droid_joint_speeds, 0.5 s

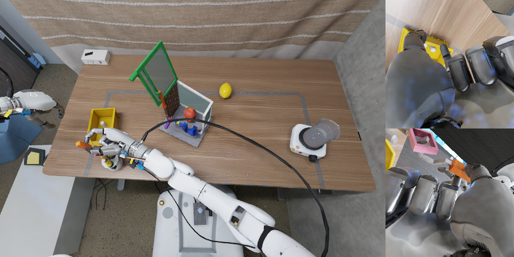R joints -38 2 -60 -75 -1 12 -1, 371 389 231, -36 93 -11, -93 -35 10, 12, tips -50 -152 233, -49 -173 234, -26 -143 137, -5 -145 133, 14 -152 126. L joints 27 81 23 -63 29 -58 -30, 484 556 196, -12 24 -96, 97 -17 -16, 31, tips -60 149 217, -61 192 219, -29 154 120, -8 155 117, 11 162 110. Camera 146 2 863, 42 2 -91, 2 -100 -2

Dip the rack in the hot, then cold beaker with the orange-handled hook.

[0.10, 0.06, 0.00, 0.12, -0.01, -0.02, 0.01, 0.94, 0.000, 0.000, 0.000, 0.000, 0.000, 0.000, 0.000, 0.000, 0.000, 0.000, 0.000, 0.000, 0.000, 0.000, 0.000, 1.61, 0.14, -1.25, -0.18, -0.43, 0.17, 0.28, 0.69, 0.000, 0.000, 0.000, 0.000, 0.000, 0.000, 0.000, 0.000, 0.000, 0.000, 0.000, 0.000, 0.000, 0.000, 0.000]
